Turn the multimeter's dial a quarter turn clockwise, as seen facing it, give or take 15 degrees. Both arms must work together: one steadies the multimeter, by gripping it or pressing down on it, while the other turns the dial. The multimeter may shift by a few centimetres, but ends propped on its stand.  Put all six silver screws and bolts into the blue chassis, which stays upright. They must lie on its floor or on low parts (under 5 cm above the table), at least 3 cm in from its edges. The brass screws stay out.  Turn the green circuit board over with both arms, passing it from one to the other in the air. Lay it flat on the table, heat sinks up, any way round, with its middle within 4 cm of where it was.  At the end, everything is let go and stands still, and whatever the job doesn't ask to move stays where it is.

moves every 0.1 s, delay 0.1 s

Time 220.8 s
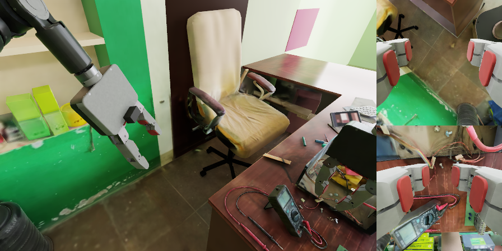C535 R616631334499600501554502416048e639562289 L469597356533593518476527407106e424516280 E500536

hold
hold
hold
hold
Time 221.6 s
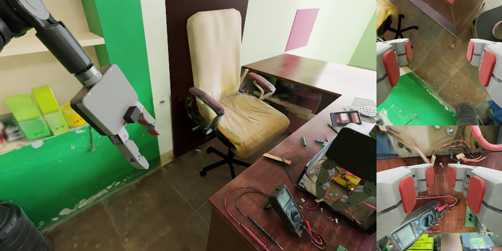C535 R615633334499600501555502416029e639563289 L469597356533593518476527407106e424516280 E500536

R500508500500499500506
R500508500
R500507499
R500506500
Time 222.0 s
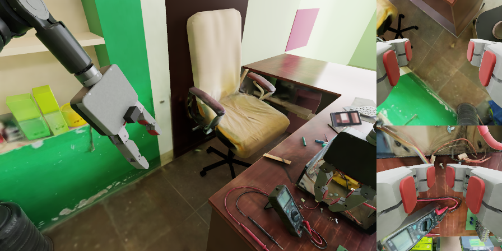C535 R615637334499600501555502417026e640566289 L469597356533593518476527407106e424516280 E500536

R501505500
R500505500
R500505500
R500504499
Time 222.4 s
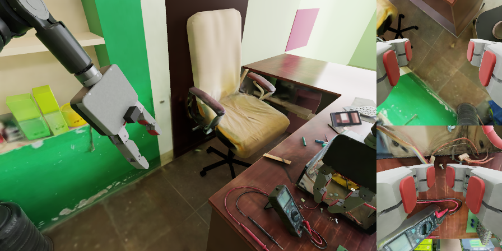C535 R615639334499600501555502417026e640567288 L469597356533593518476527407106e424516280 E500536

R500503500
R500503500
R500504500
R500503500
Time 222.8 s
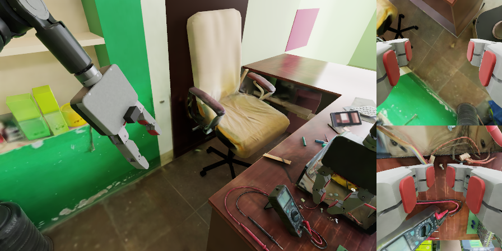C535 R615640334499600501555502417026e640568288 L469597356533593518476527407106e424516280 E500536

R500503500
R500503500
R501503499499499500495
R501503500
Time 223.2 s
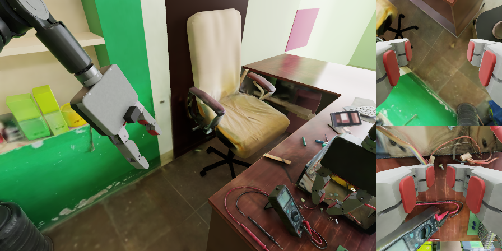C535 R615641334499600501556501417024e640568288 L469597356533593518476527407106e424516280 E500536

R500502500500500500507
R499503500
R500503500
R500503500
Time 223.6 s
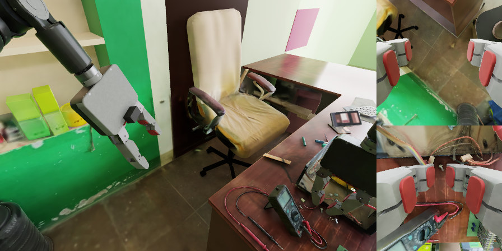C535 R616642334499600500556501417024e640569288 L469597356533593518476527407106e424516280 E500536

R500502500
hold
hold
hold
